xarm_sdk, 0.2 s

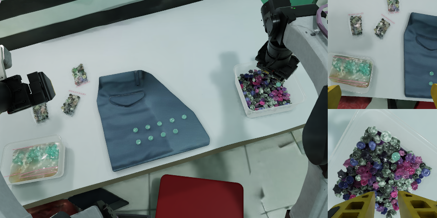R 429 -218 111, 18 -17 -97, -66 -75 1, 23. L 239 372 304, 43 19 -88, 38 -92 -1, 94. Camera 3 -3 725, 45 14 -88, 6 -99 -12
right.set_servo_cartesian([429.2, -217.8, 111.1, 179.2, -14.3, -41.3])
right.set_gripper_position(211)
left.set_servo_cartesian([238.8, 372.2, 304.1, -179.5, -28.0, 22.2])
left.set_gripper_position(850)

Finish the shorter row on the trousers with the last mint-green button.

right.set_servo_cartesian([437.4, -243.2, 96.0, 179.3, -14.9, -52.0])
right.set_gripper_position(207)
left.set_servo_cartesian([238.6, 372.2, 304.2, -179.5, -28.0, 22.2])
